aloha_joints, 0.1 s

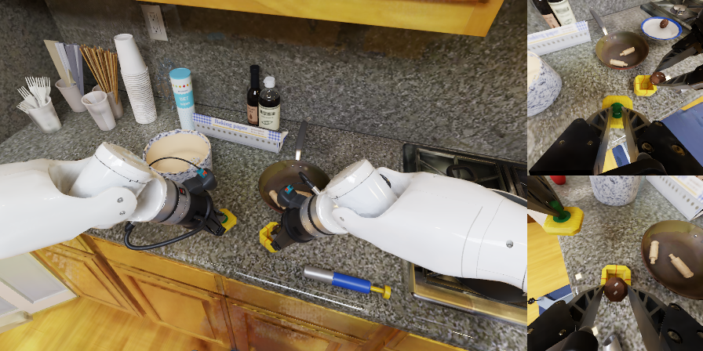R joints 34 -60 -37 -101 112 35 4, 478 31 78, 29 45 -85, 84 -54 0, 32. L joints -66 -30 63 -123 -124 39 14, 454 165 121, 48 -31 -82, -54 -84 0, 12. Camera 87 -15 668, 68 15 -72, 21 -98 0
[-1.152, -0.531, 1.105, -2.139, -2.168, 0.683, 0.252, 0.16, 0.589, -1.055, -0.638, -1.771, 1.950, 0.607, 0.062, 0.42]

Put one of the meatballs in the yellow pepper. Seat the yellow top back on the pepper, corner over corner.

[-1.152, -0.531, 1.106, -2.139, -2.168, 0.683, 0.252, 0.00, 0.577, -1.059, -0.641, -1.772, 1.945, 0.598, 0.056, 0.00]
